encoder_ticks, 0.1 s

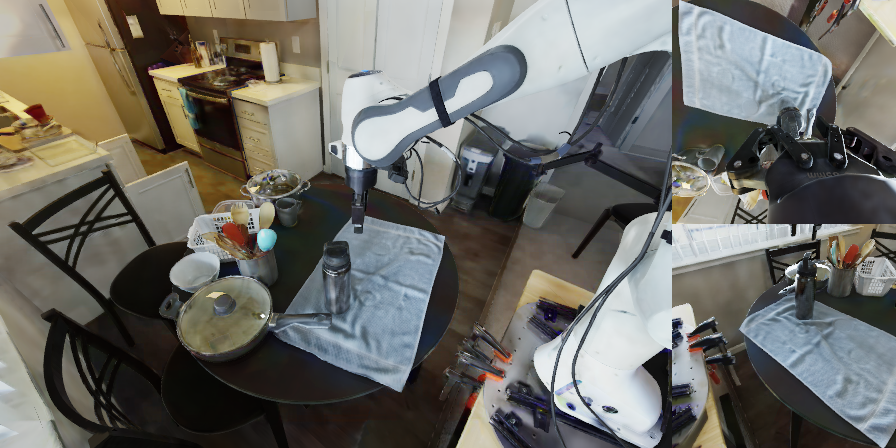R joints 11 4 -4 -122 4 124 -27, 535 79 349, -5 4 -100, -53 85 6, 65. Camera 196 554 824, 51 -58 -63, -76 -65 -2
2170,2092,2007,656,2095,3463,1744,65

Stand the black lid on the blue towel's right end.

2182,2130,2018,698,2076,3474,1728,65
